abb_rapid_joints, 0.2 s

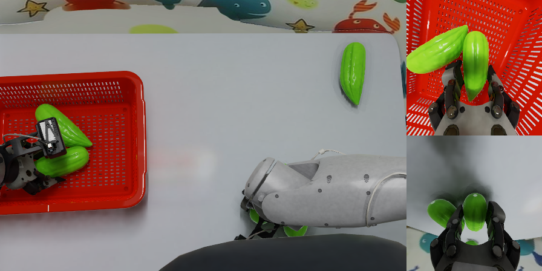R joints -6 -62 -28 -105 -61 -49 48, 279 -90 22, 0 -1 -100, 56 83 0, 52. L joints 62 -29 -44 -82 59 -49 -17, 372 328 26, 18 -47 -86, -94 -35 0, 52. Camera 187 34 1026, 23 -1 -97, -3 -100 0
T_ROB_R: MoveAbsJ [-6.4,-61.8,-27.9,-105.3,-60.7,-48.9,47.6], vmax, fine, tool0;
T_ROB_R: g_MoveTo 51.6;
T_ROB_L: MoveAbsJ [62.3,-28.8,-44.3,-82.2,59.3,-48.5,-17.1], vmax, fine, tool0;
T_ROB_L: g_MoveTo 51.6;

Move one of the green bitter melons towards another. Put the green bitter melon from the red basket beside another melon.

T_ROB_R: MoveAbsJ [-6.4,-61.8,-27.9,-105.4,-60.7,-48.7,47.7], vmax, fine, tool0;
T_ROB_R: g_MoveTo 11.0;
T_ROB_L: MoveAbsJ [62.4,-28.8,-44.3,-82.2,59.3,-48.5,-17.0], vmax, fine, tool0;
T_ROB_L: g_MoveTo 10.4;
